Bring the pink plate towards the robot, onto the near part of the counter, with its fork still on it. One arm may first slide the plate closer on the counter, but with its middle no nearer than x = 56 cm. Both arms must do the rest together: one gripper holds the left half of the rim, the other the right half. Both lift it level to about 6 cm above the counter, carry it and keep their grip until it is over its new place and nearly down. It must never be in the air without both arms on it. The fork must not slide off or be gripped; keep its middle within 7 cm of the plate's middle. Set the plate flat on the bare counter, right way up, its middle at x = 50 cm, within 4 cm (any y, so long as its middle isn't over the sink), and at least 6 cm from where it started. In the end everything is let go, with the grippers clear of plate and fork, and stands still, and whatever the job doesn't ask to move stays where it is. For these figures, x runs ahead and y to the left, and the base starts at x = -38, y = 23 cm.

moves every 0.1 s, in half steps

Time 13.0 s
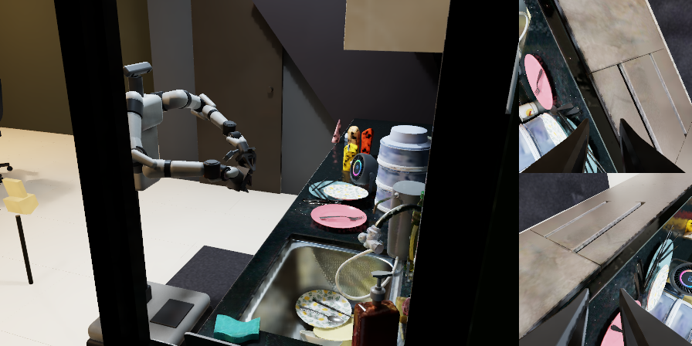C521 R489684690545571555545429555027e384639652 L492685742538574445457567561028e420625837

B519496500
B519496500
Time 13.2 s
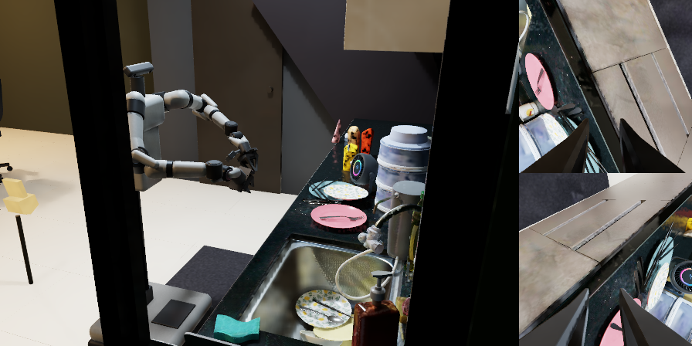C521 R491684688545571555545429555027e387639651 L494685740538574445457567561028e423625836

B519496500
B519496500
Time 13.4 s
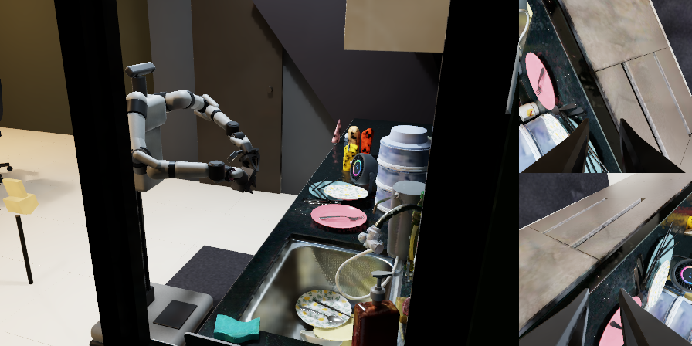C521 R493684687545571555545429555027e389639649 L496685739538574445457567561028e425625835

B519496500
B519496500
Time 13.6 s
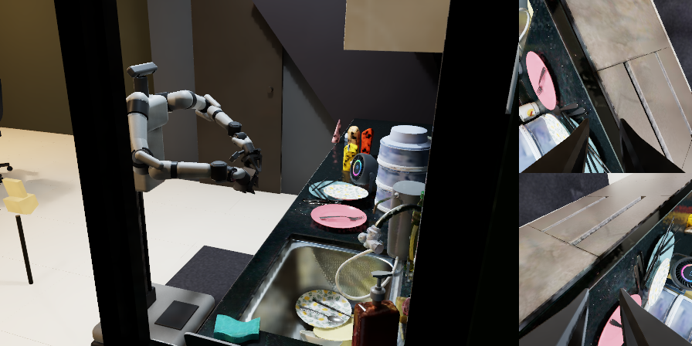C521 R495684686545571555545429555027e391639648 L498685738538574445457567561028e427625834

B519496500
B519496500
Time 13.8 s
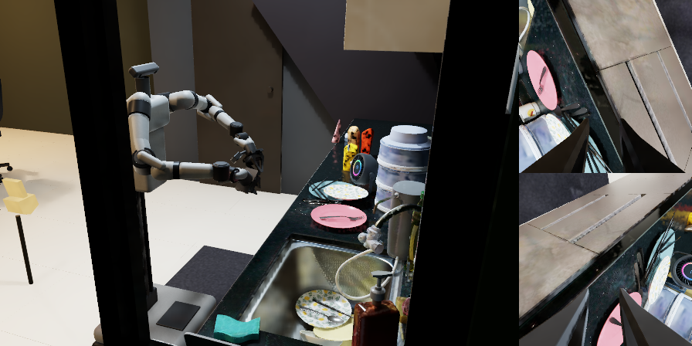C521 R497684685545571555545429555027e393639647 L500685737538574445457567561028e429625832

B519496500
B519496500
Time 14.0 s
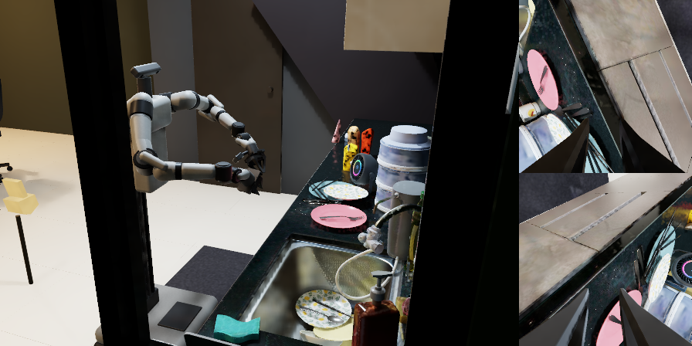C521 R500684683545571555545429555027e395639646 L503685735538574445457567561028e431625831

B519496500
B519496500
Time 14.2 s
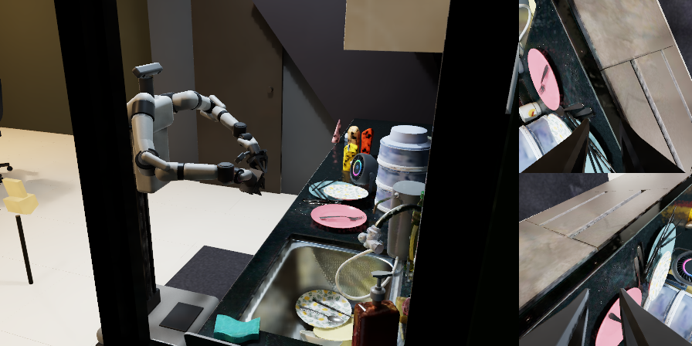C521 R502684682545571555545429555027e398639644 L505685734538574445457567561028e434625830

B519496500
B519496500
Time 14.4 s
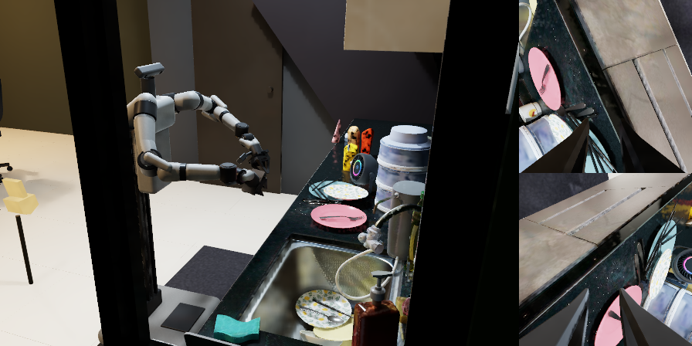C521 R504684681545571555545429555027e399639643 L507685733538574445457567561028e435625829

B519496500
B519496500
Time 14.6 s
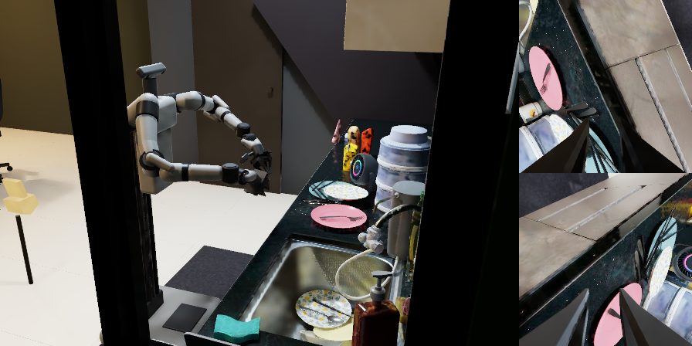C521 R506684680545571555545429555027e402639642 L509685732538574445457567561028e438625827

B519496500
B519496500
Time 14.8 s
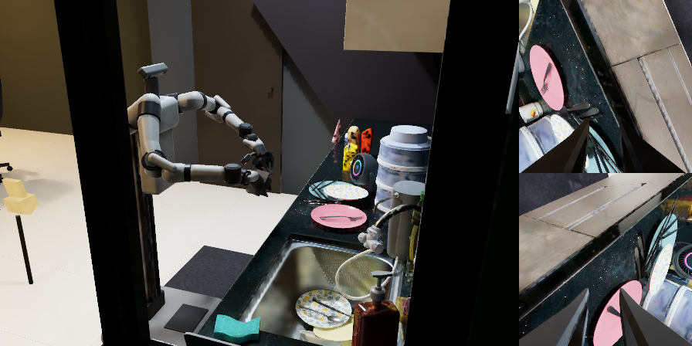C521 R508684679545571555545429555027e404639641 L511685731538574445457567561028e440625826

B518496500
B518496500
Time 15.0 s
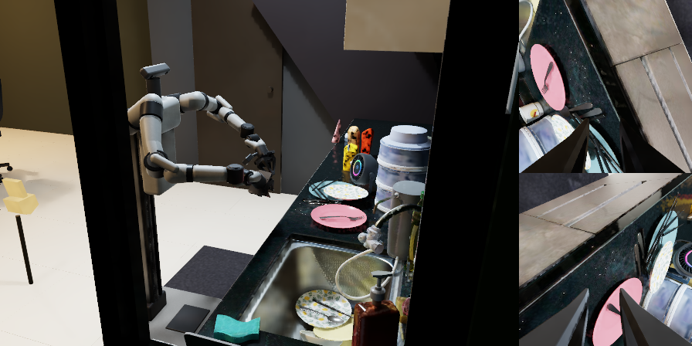C521 R511684677545571555545429555027e406639639 L514685729538574445457567561028e442625825

B518496500
B519496500
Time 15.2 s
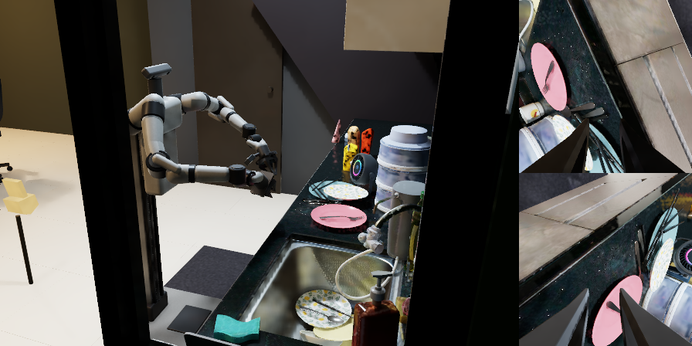C521 R513684676545571555545429555027e408639638 L516685728538574445457567561028e444625824

B519496500
B519496500
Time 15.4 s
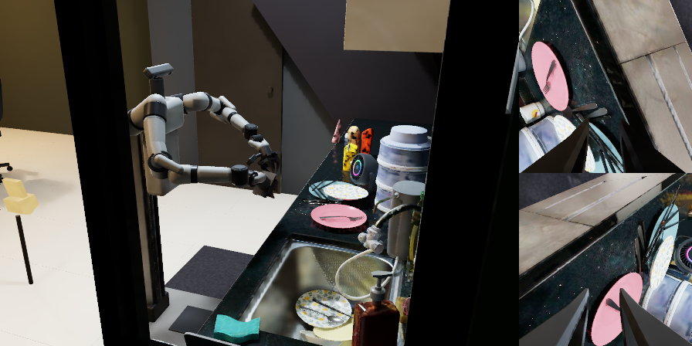C521 R515684675545571555545429555027e411639637 L518685727538574445457567561028e447625822

B519496500
B519496500
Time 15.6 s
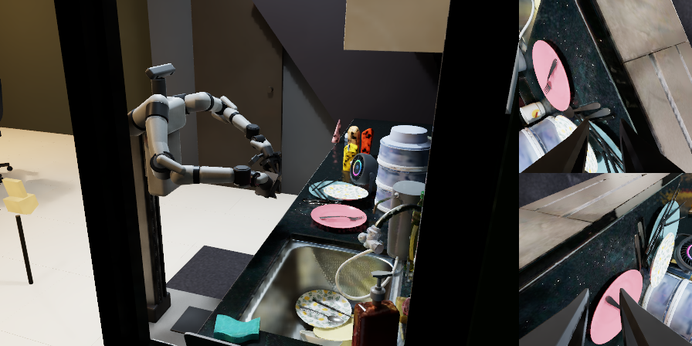C521 R517684673545571555545429555027e413639636 L520685725538574445457567561028e449625821

B519496500
B519496500
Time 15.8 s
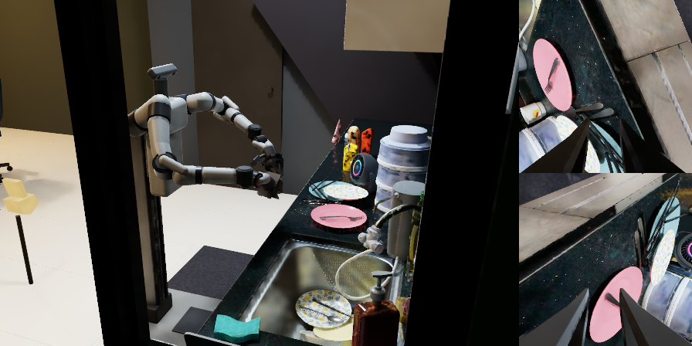C521 R519684672545571555545429555027e415639634 L522685724538574445457567561028e451625820

B519496500
B519496500
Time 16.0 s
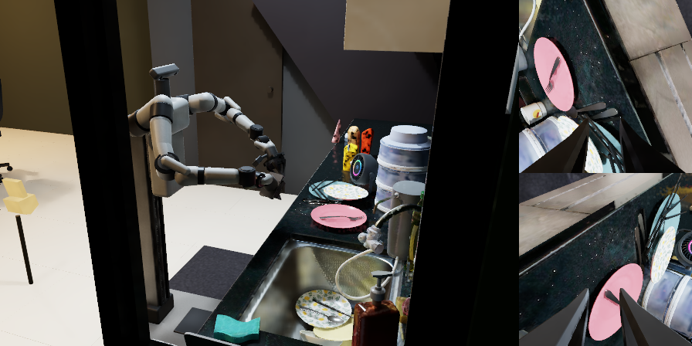C521 R522684671545571555545429555027e417639633 L525685723538574445457567561028e453625818

B519496500
B519496500
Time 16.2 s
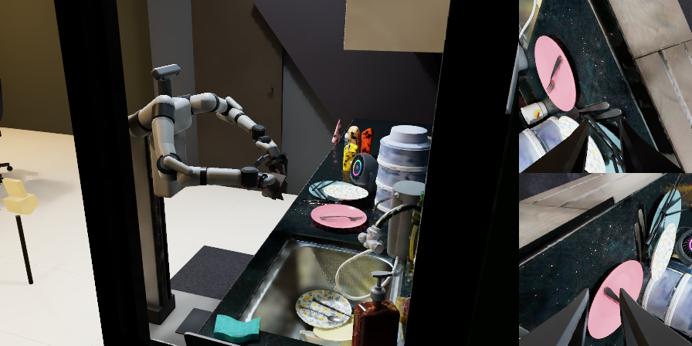C521 R524684670545571555545429555027e419639632 L527685722538574445457567561028e455625817

B519496500
B519496500
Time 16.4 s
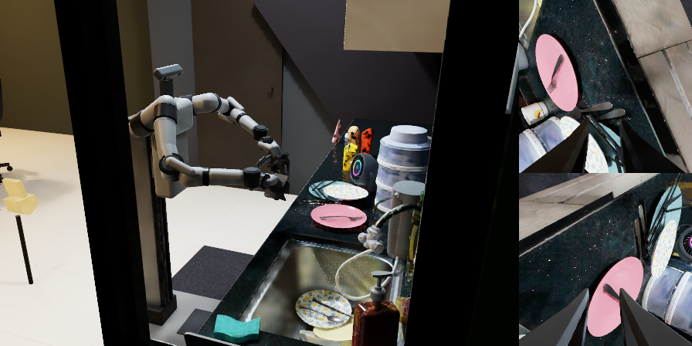C521 R526684668545571555545429555027e422639631 L529685720538574445457567561028e458625816

B519496500
B519496500
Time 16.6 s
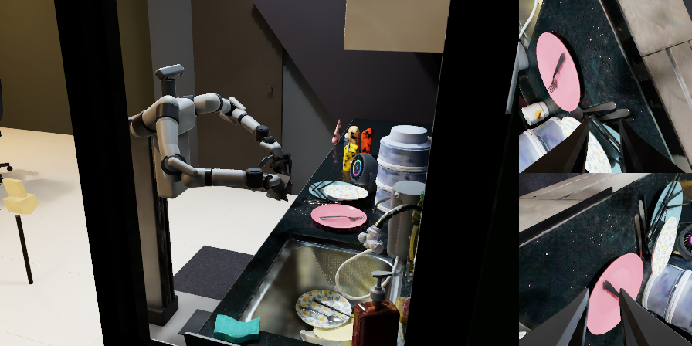C521 R528684667545571555545429555027e423639630 L531685719538574445457567561028e459625815

B519496500
B519496500
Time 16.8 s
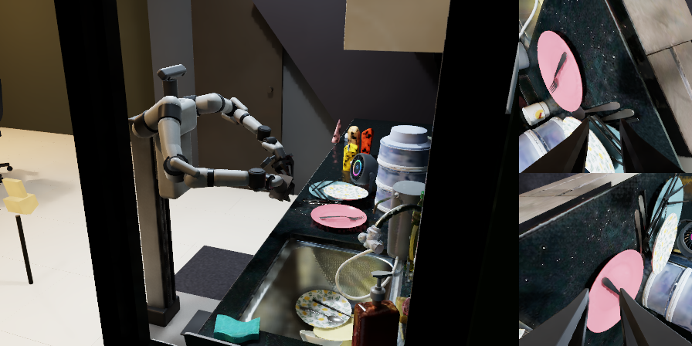C521 R530684666545571555545429555027e426639628 L533685718538574445457567561028e462625813

B519496500
B519496500
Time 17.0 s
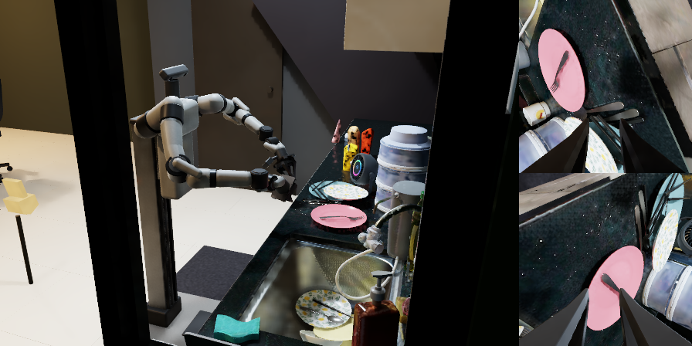C521 R533684665545571555545429555027e428639627 L536685717538574445457567561028e464625812

B519496500
B519496500
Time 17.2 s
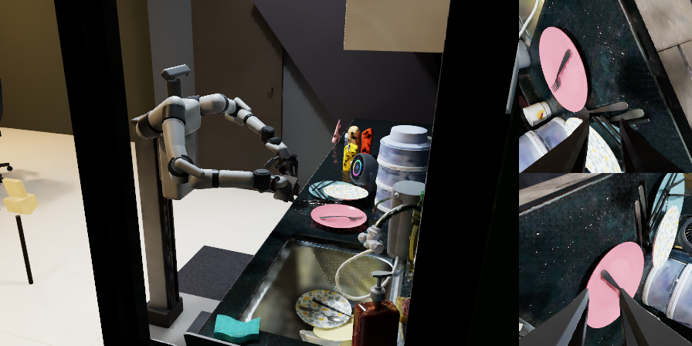C521 R535684663545571555545429555027e430639626 L538685715538574445457567561028e466625811

B519496500
B519496500
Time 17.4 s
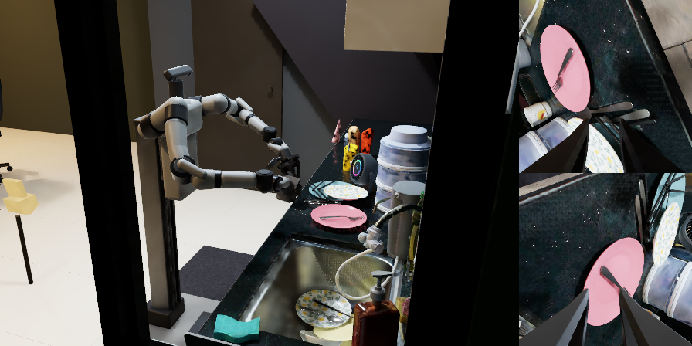C521 R536684662545571555545429555027e432639625 L539685714538574445457567561028e468625810

B519496500
B519496500
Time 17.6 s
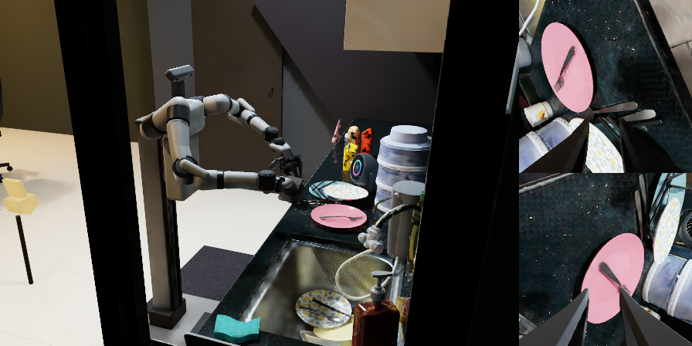C521 R539684661545571555545429555027e435639623 L542685713538574445457567561028e471625808

B519496500
B519496500
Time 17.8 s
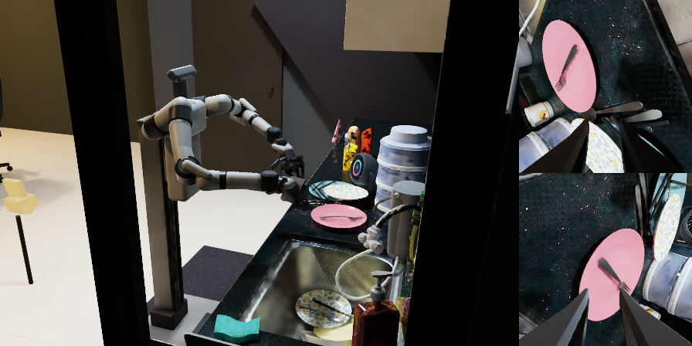C521 R541684660545571555545429555027e437639622 L544685712538574445457567561028e473625807

B519496500
B519496500
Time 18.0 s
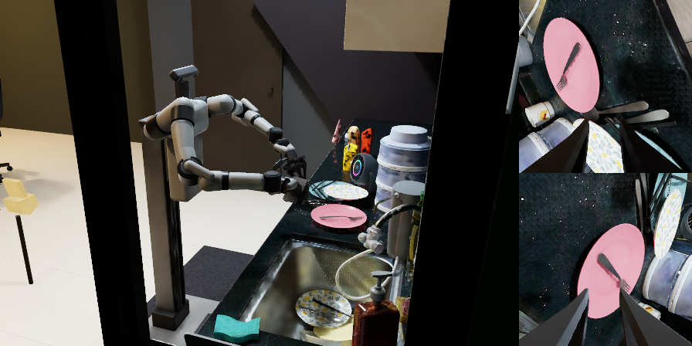C521 R544684658545571555545429555027e439639620 L547685710538574445457567561028e475625806

B519496500
B519496500
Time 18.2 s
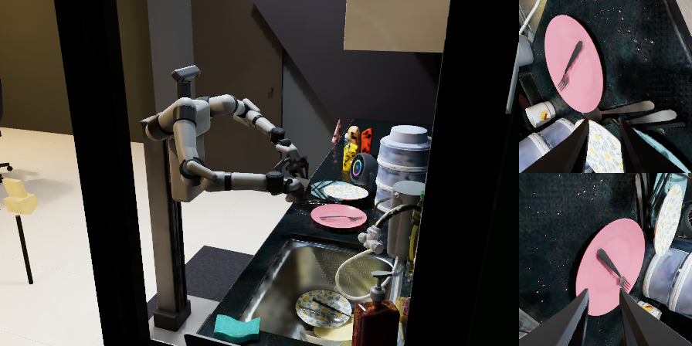C521 R546684657545571555545429555027e441639619 L549685709538574445457567561028e477625805

B519496500
B519496500
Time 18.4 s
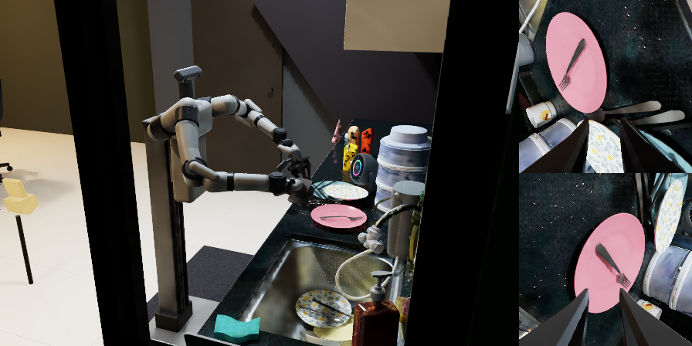C521 R548684656545571555545429555027e444639618 L551685708538574445457567561028e480625803

B519496500
B519496500
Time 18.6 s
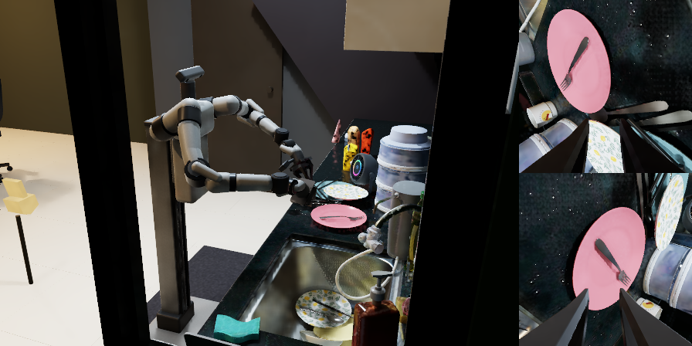C521 R550684655545571555545429555027e446639617 L553685706538574445457567561028e482625802

B519496500
B519495500
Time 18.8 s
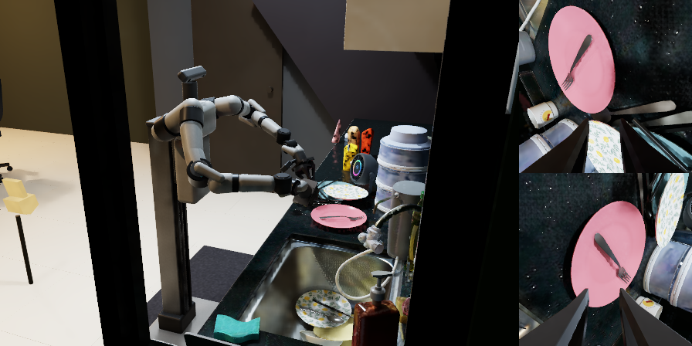C521 R552684653545571555545429555027e448639615 L555685705538574445457567561028e484625801

B519495500
B519496500
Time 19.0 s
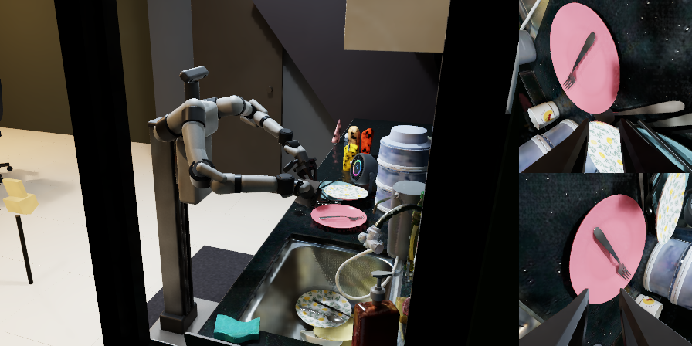C521 R555684652545571555545429555027e450639614 L558685704538574445457567561028e486625800

B519496500
B519496500
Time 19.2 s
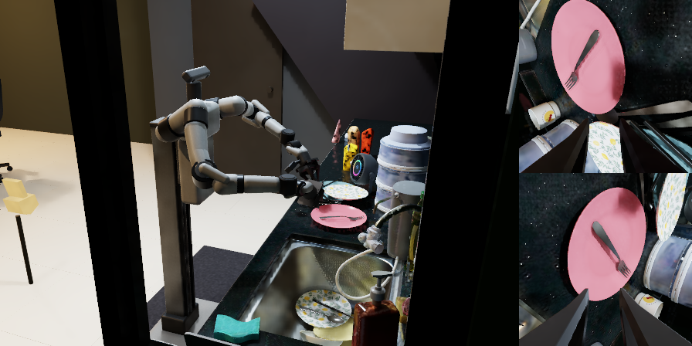C521 R557684651545571555545429555027e452639613 L560685703538574445457567561028e488625798

B519496500
B519496500
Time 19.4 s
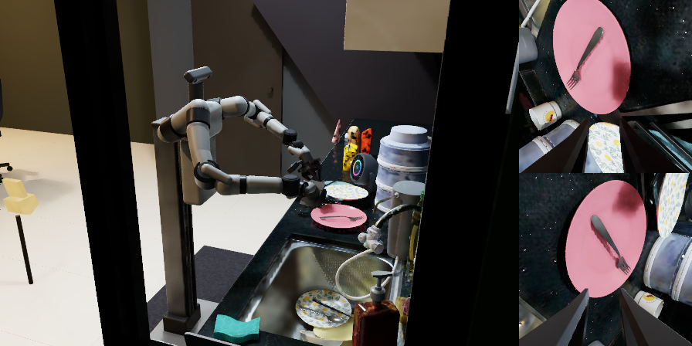C521 R559684649545571555545429555027e455639612 L562685701538574445457567561028e491625797

B514497500
B509498500
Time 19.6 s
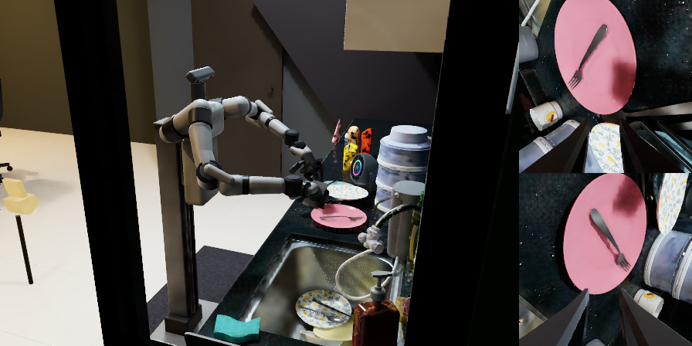C521 R561684649545571555545429555027e456639611 L563685700538574445457567561028e492625796

hold
hold
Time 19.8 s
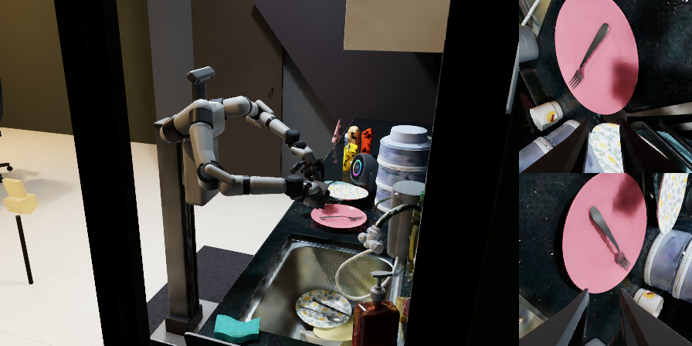C521 R561684648545571555545429555027e457639610 L564685700538574445457567561028e493625796

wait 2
R492522494 L492520501
R485544488 L486540503
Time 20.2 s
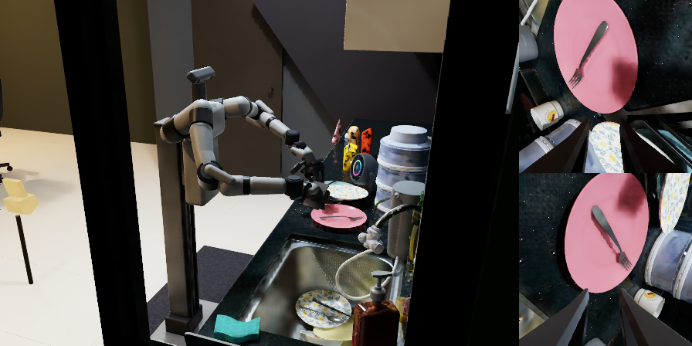C521 R561686648545571554544430556027e457640610 L564686700538574445458567562028e493625796

R485536493 L484536502
R490536495 L488538496
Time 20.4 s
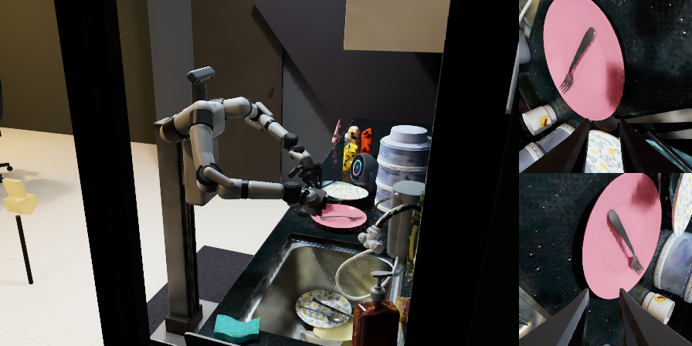C521 R559692647544572554546430555027e456642611 L562690701537575445458566562028e492628796

R495532498 L495534493
R497528499501502497500 L493536492
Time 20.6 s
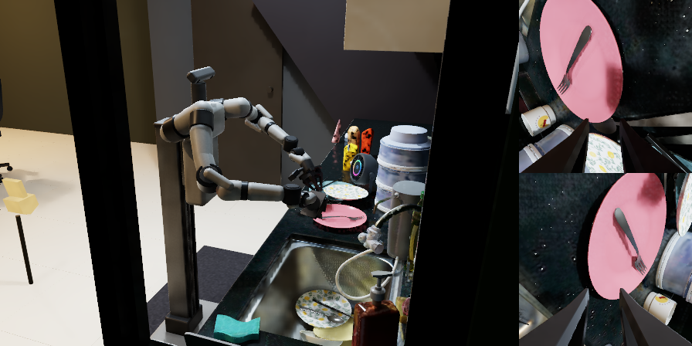C521 R559694646545572554545430556027e456643611 L562693700538575446458566562028e492630795

R495530504 L489534493e502512493
R498522505 L494524494e502506493
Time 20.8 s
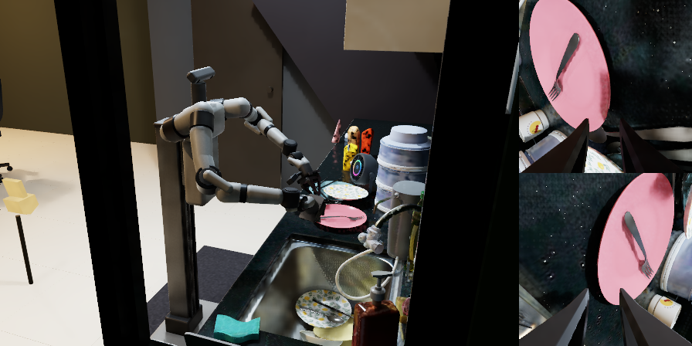C521 R558698646544572554545430556027e455644612 L560698700536576445457566562028e492632794

R503514501 L501512496
R502504499 L508496497
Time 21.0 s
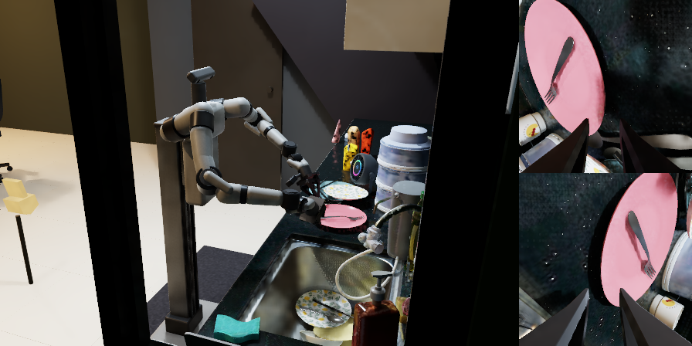C521 R558699646545571554545430555027e455645612 L560699699536575445457566562028e492633794

R503504503 L505502496
R505508509 L506508494
